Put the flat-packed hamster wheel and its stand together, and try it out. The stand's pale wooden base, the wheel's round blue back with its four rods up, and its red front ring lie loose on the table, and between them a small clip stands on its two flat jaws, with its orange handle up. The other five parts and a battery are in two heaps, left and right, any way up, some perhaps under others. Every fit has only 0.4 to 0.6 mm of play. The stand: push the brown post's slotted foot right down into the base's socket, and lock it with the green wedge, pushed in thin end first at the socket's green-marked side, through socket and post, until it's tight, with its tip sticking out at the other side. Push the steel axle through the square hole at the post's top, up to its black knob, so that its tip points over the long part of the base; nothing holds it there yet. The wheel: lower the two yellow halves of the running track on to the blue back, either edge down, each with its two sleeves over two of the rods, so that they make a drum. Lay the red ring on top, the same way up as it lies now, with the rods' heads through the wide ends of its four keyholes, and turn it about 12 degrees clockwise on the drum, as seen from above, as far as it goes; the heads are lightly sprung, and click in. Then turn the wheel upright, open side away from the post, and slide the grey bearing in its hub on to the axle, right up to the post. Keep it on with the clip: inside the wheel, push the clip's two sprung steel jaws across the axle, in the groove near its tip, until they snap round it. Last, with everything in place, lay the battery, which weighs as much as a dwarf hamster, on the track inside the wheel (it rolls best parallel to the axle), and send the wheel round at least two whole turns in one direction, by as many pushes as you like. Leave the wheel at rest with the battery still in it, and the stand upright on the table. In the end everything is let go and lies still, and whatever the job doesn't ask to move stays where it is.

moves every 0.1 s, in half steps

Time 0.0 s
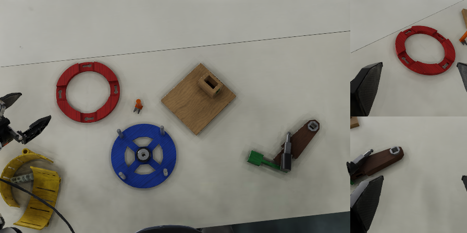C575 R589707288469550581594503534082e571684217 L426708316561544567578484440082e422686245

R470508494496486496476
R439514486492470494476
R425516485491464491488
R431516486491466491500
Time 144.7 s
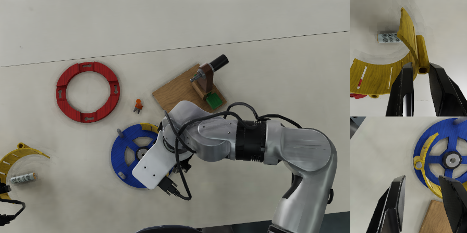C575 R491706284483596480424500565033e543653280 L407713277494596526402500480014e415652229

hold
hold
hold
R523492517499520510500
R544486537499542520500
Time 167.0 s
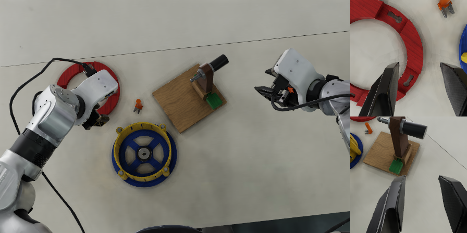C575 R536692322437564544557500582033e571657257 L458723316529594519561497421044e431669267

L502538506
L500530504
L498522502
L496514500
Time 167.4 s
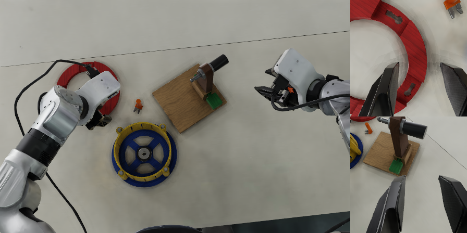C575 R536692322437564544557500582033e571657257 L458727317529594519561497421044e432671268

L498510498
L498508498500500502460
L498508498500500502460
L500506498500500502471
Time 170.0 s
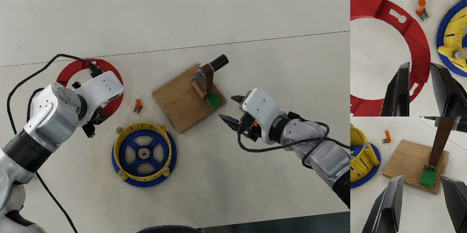C575 R519705311429549550558501581038e574662251 L461709311528595516551500414020e428662266

R419530411517496523500 L551424415500542498490
R426528403515496521500 L556444403500548498490
R432528396513496519500 L561478394500554498490
R436526392513494519500 L563498392502556498490
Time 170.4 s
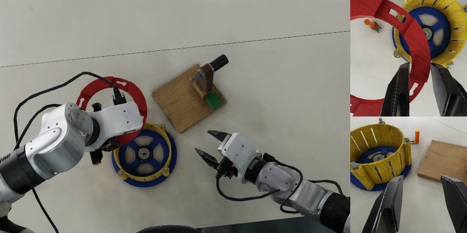C575 R508711295424537554558501581038e575669248 L471702293532595506524498403020e426657263

R444522398511494517500e498560466 L556520405502548498490
R452518407511494515500e496560464 L545530421502540500490
R464508434511496511500 L531524446502528498490
R471498454509496509500 L522516461502520498490
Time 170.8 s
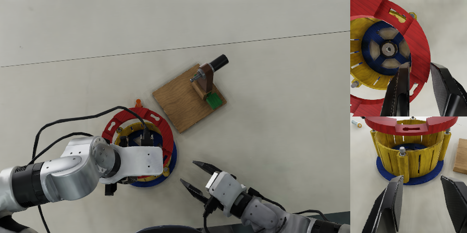C575 R501715282421528555557499582038e574678243 L478707280532595498500498400020e426660263

R480502467502496506500 L511506481500508498490
R487502475 L506500494e500490500
R491500481 Le498488498
R493502482496496502500
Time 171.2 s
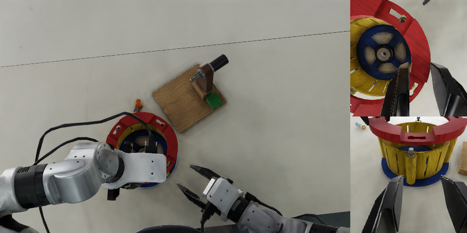C575 R500715281421526555557498582038e574680242 L480708278533595498496499400020e426660264

R493502482496496502500
R493502482496496504500
R493500486
R494498492
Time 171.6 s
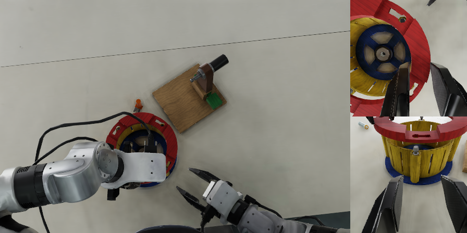C575 R499716279420526554556500583038e574680242 L480708278533594497497498400020e426660264

R496500496
hold
hold
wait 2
R486510505 L500504500
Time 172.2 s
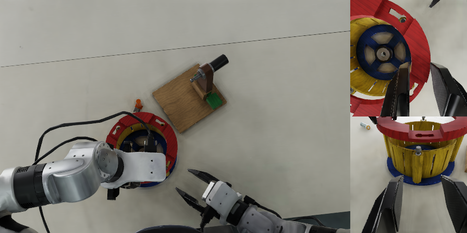C575 R498715279419525553555501583038e573681242 L480708278533594497497498400020e426660263

R473522512 L498508500
R471530518 L498512500500502498490
R475530520 L496514498
R479522521 L498510498
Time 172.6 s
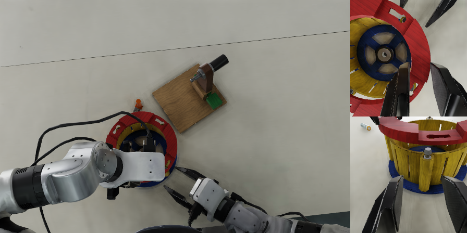C575 R492719280418524553555502584038e570687244 L479709279535594498497499400020e425660263

R483518521 L498506498
R491512517 L498506498
R495510514 L498506498
R499506510 L498506498
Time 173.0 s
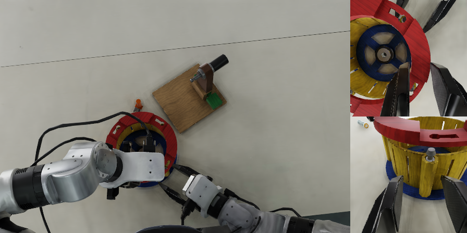C575 R490721282419525552554501584038e568690245 L479709279534594498497499400020e425660263

R500502508
R502500506500504500462
R502500506500504500462
R502500506500502500477
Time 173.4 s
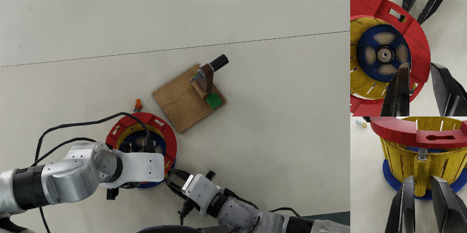C575 R490721283419525553555500583014e568690246 L479709278534594498497499400020e425660263

R502500504500502500486
R500500504500502500486
R500500504500500500486
hold
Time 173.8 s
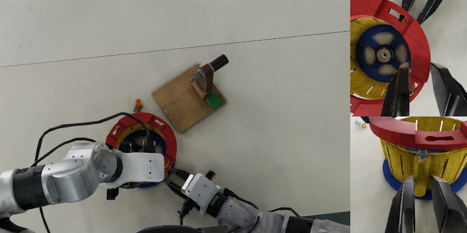C575 R490721283419525554556501583014e568690246 L479709278534594498497499400020e425660263

hold
hold
hold
L496500498500504500490
L492502498500510502490
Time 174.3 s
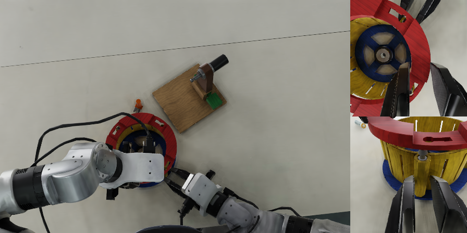C575 R490721283419525554555501583014e568690246 L479710278534594497496498400020e425660263

L494502498500510502490
hold
hold
L500496502
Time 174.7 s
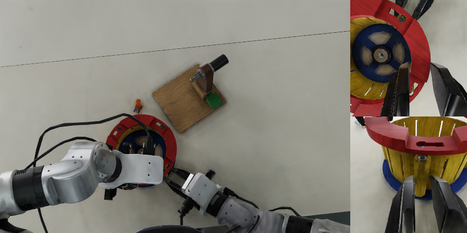C575 R490721283419525553555501583014e568690246 L478710278533594496492498400020e425660262

L500496502
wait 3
L500502500
L500506500
L500510500498498502490
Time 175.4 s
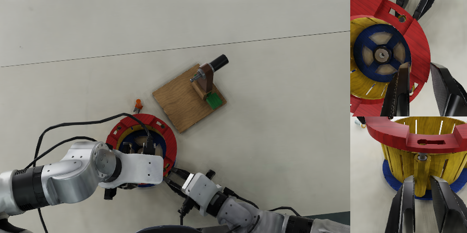C575 R490721283419525554555501583014e568690246 L479710278533594496492498400020e425660262

L500512498
L500514500
L498516498
L498518498494498502490
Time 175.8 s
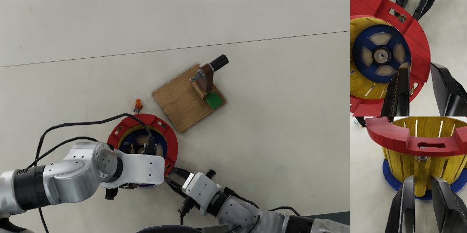C575 R490721283420525554556500583014e568690246 L479710278533594496492499400020e425660263

L496520496494498502490
L496520496494498502490
L496518496
L496516496
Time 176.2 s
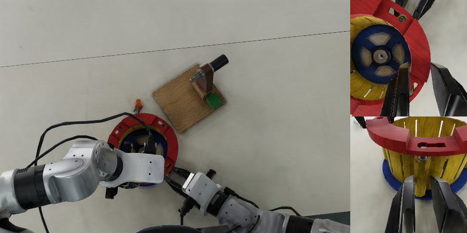C575 R490721283420525554556500583014e568690246 L479711278534594495492498400020e425661263

L498516496
L496516496
L496516496
L498516496
L498516492494500504490
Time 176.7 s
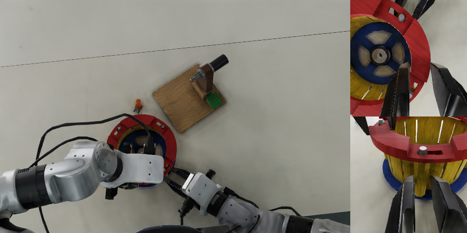C575 R490721283419525553555500583014e568690246 L478713278533594495493497400020e425661263

L500504498
L500504498
L500504496
L500504498
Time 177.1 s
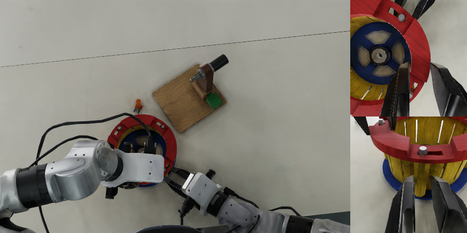C575 R490721283419525553555500583014e568690246 L478713278532594494493496400020e425661263

L500504496
L500504496
L500504496
L500504496
L500504496
L500504496
L500504496
L500502498494500500490
L500502498492500502490
L500502500492500502490
L498502500492500502490
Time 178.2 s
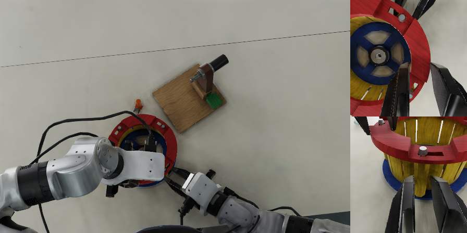C575 R490721283420525554556500583014e568690246 L479713278532594491492493400020e426661263

L498502500492500502490
L498502500494500502490
hold
hold
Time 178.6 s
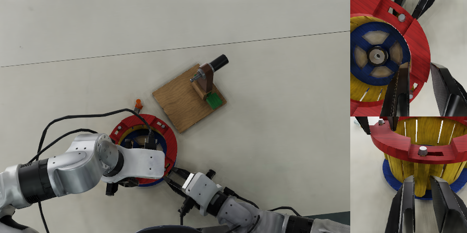C575 R490721283420525554556500583014e568690246 L479713278532594489492491401020e426661264

hold
hold
R502500502500496500490 L496502500498504500490
R504500502500492500490 L492502500500510500490
R506500504500488500490 L490502499500516500490
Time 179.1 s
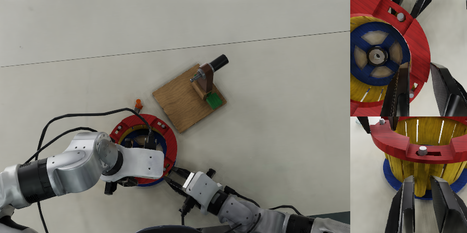C575 R490721283418525551553501585014e568689246 L478713278532594487489490401020e426661264

R506500506500486500490 L490502499500518502490
R507500508502486500490 L488502501500518502490
R509500511502488500490 L488502501500518502490
R509500511502494498490 L488500501500518500490
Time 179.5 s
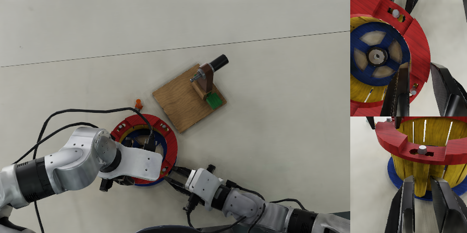C575 R490721283413525544545501589015e568688248 L477713279530594484478490403020e426660263

R509500511 L488500501500518500490
R509500511 L488500501500518500490
R507500510 L488500501500518502490
R507500510 L488500503500518502490
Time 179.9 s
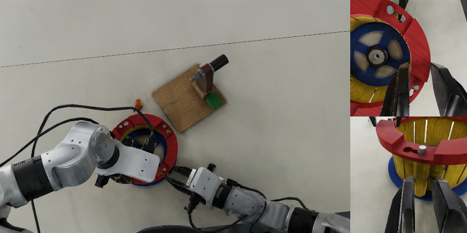C575 R490721283413525542544501590015e569688248 L475713279529594481468491406020e425660263

R507500510 L486500503500518502490
R506500508 L486500501500518502490
R506502506 L484500499500518502490
R506502506 L486500499498512504490
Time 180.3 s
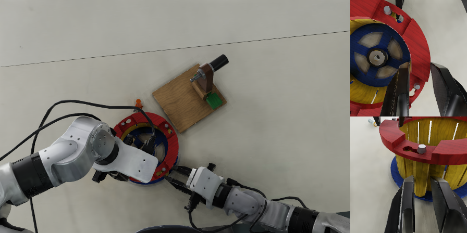C575 R490720283413524542544501590015e569688248 L475713280528594479458493410021e425660263

R506502506 L488502497498506504490
R506504506 L488502495
R506504506 L488500495
R506504506 L488502495
R506504506 L488502495
R506502506 L488502495
R506502506 L488502495
R506502506 L488500497
R506502506 L488500497
R506504506 L488502495
R506504506 L488502495
R506502506 L490500495
R502500502500502500490 L494500498498500502490
R500500500 L498500498500500500490
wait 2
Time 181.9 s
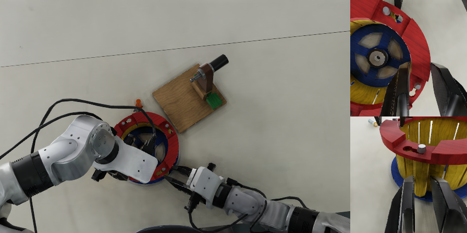C575 R490720283413524542544501590015e569688248 L475713280528594479456493410021e425660263

R500500500500500500516 L496500500500500502520
R500500500500500500516 L496500500500500502520
R498500498500498500512 L498500498500500500515
R493496492 L504496502
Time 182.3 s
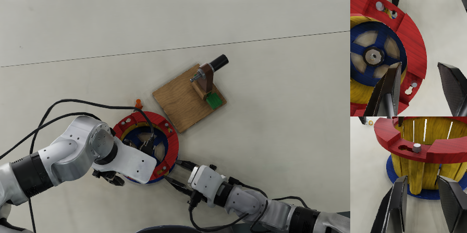C575 R491721285414525544546500589029e569687248 L474713280526594478457491410039e425660263

R493496492 L504496502
R492496494 L504496502
R494498496 L502496502
R496500496
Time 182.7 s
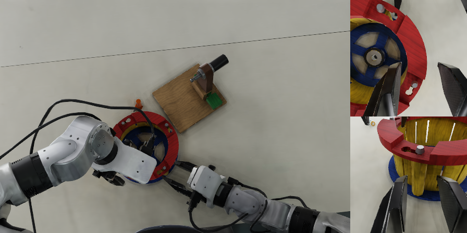C575 R491721284413525543545500590029e569687248 L474713280527594479456492410039e425659262

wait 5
R514490495 L496474504
R527482488 L489448509
R535476482 L494444526502506504509
R533474484 L504456540504510506509
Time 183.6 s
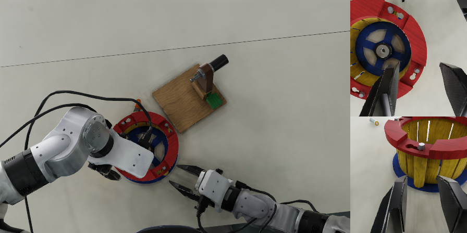C575 R495718281413526542544500590029e572682246 L473705283525595480454493411045e426656263

R547466525499506488500 L518490565511520513513
R562460564500510472500 L527518584519526517509
R570454592496514464500 L528538572525532522500e565494548
R568454596490518463500 L517544555529534524500e554488533
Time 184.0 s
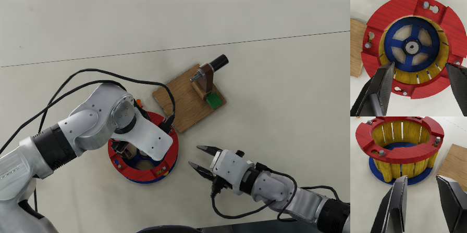C575 R506711293421539547548492588029e575669247 L479707295514598487439498421055e436656271

R572446593484520467500 L507548512528536526500
R579438585480520469500 L501554482526538528500
R575434557473518478500 L497532480519524519500
R566430532471516486500 L501514490509512509500
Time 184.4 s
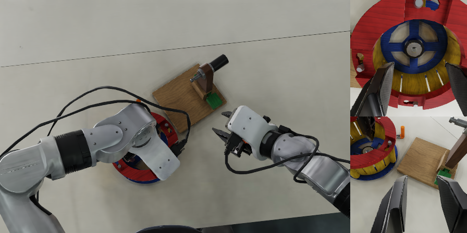C575 R517699304433557547553493584029e575657248 L480714293500600498425499434055e439655273

R549444515474514492500 L498504502
R537454512482512495500
R525474512490508497500
R519482513498508498500
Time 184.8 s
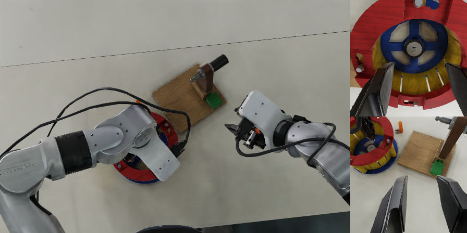C575 R522694304437565542556501583029e574653247 L480714293500600499425499434055e439655273

R513488513502506500500
R507486512504504500500
R507484512506504500500
R509486515506506500500
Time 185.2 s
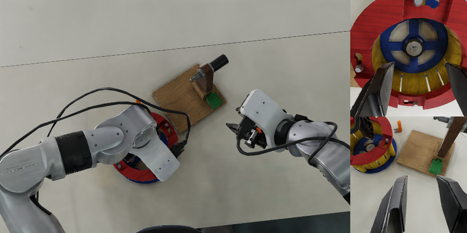C575 R522694305437565542556501583029e574653247 L480714293499600499425499434055e439655273

R507490510504504500500
R504492508
R502496504
hold
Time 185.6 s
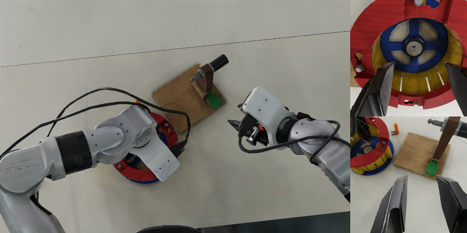C575 R523692306437565544557500582029e574653247 L480714293499600499425499434055e440655273

hold
hold
L502522502
L502546506502498500500
L500554506
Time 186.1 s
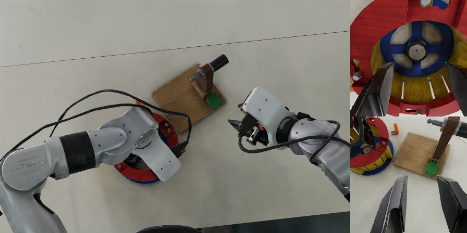C575 R523692306438565544558500582029e574653247 L480719294499600500425500434055e441657274

L498548506
L498540504
L498538500
L498526498
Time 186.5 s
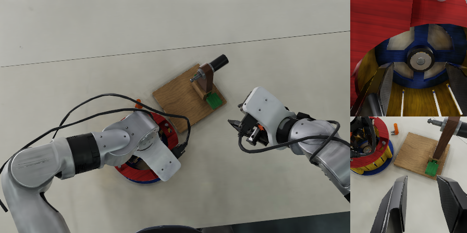C575 R523692306438565544558500582029e574653247 L480726295499600501425500433055e442661275

L498518498
L498510498
L498506496
L500504496498500500460
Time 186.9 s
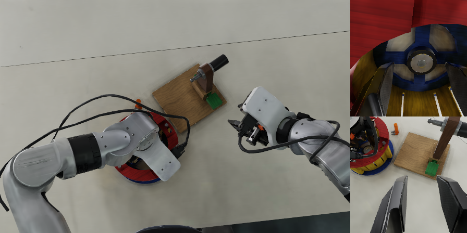C575 R523692306438565544558500582029e574653247 L480727295499600502426500433049e442662275

L500504494498500500460
L500504496498500500460
L500502496500500500470
L498502498500498500470
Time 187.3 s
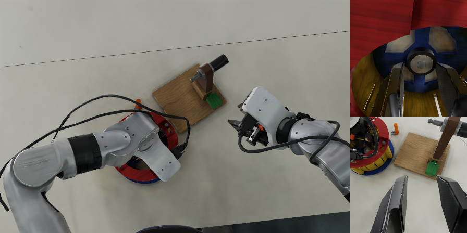C575 R523692306438565544557500582029e574653247 L480727295499600501426500433031e442662275

L498502498500498500470
hold
hold
hold
hold
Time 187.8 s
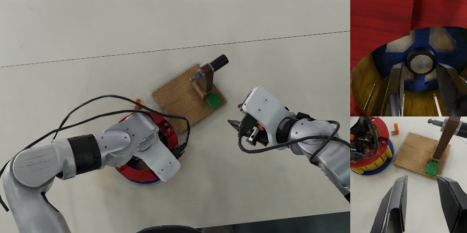C575 R523692306438565544557500582029e574653247 L480727295499600502426500433031e441662274

R501478512499510518514 L502474500500500498490
R501456524500522534514 L502446502500498494490
R502460536497532548508 L515424515508492472490
R502478540493534554500 L530416532515488451490
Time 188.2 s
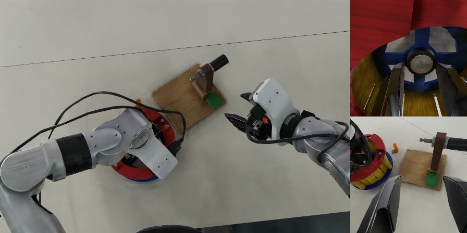C575 R522687310432552551566513574043e574653246 L480720296507600503430507429031e438659272

R504494540488534557500 L538424536518486439490
R506500540484534559500 L544430537518486437490
R506500538480530559500 L544434539520486435490
R506500536476528557500 L544434541522484435490
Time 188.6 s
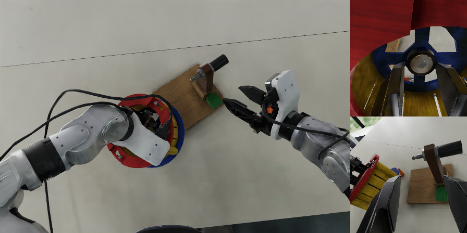C575 R522690315427535559568546557043e574660248 L485711302540590515447537424032e429660267

R506492536475524557500 L541438543522484435490
R510470539478520557500 L541440543522484435490
R514468537477516553500 L539442542522484433490
R514486529469514550500 L533442546524482433490
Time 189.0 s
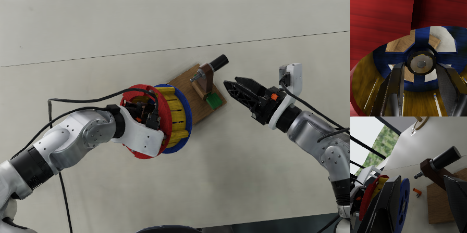C575 R522689322425518564551577538043e570682251 L490706308567568530474559424031e426666263

R513498523465510550500 L533444546524482433490
R511498519465506550500 L531446546524482433490
R509500515471504540500 L531452544524482433490
R506504508478502531500 L529456544526482433490
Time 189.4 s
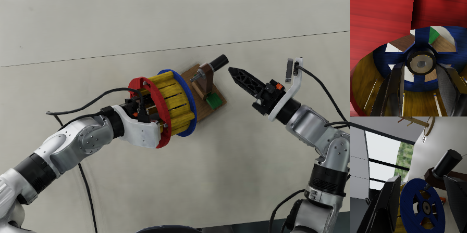C575 R522689326425508566526595518043e556696257 L495703315582536545509570429031e426675261

R504506506483502523500 L522460537523486445490
R498502506484500525500 L514462533521488457490
R498514506482500527500 L508464527516490467490
R498530508482500527500 L511468521514494471490
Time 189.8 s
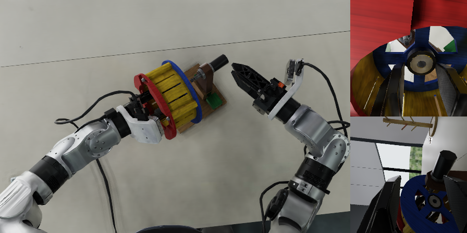C575 R523692328426502567509599506043e549698260 L498702319583513554530571436031e430682261

R496532508485500521500 L507472516511496477490
R492528506489498515500 L507474512511498483490
R492514502496498508500 L504474508509498489490
R490506497e492500506 L504474504506500492490
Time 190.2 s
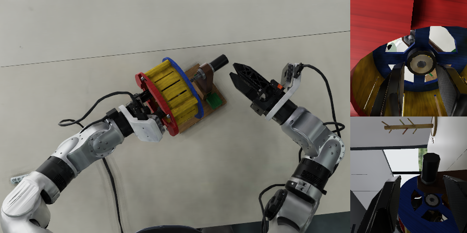C575 R524696329427499568498600499043e548699260 L498702321583505556537570439032e432685262

R490500497e492500506 L504474502506500494490
R490500497502496496500 L504474502506502494490
R490498497502494494500 L504476502504502494490
R488496497502494494500 L504480502
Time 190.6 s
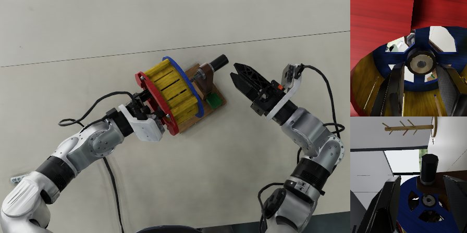C575 R524696329427499568498600499043e547699261 L499700321583503556537571440032e432685262

R488496497502496496500 L504484502
R492498498 L502490502
R496496498 L502494500
hold
